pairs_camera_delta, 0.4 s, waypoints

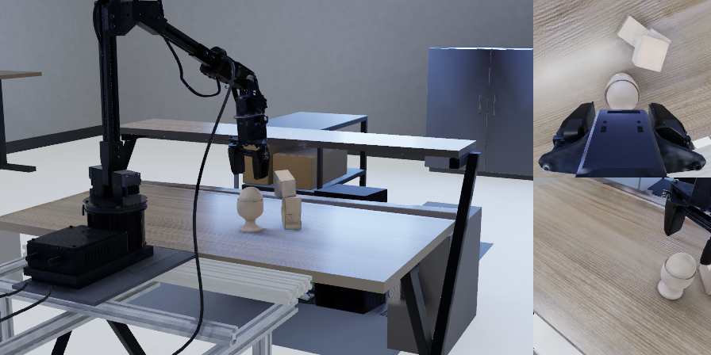R -32 -14 1391, 6 97 24, 64 14 -75, 55. Camera 374, 0 -98 -20

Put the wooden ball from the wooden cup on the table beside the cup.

position x=+0 y=+18 z=-2 rotation rx=-0.1 ry=-0.5 rz=+0.0 grip=+1
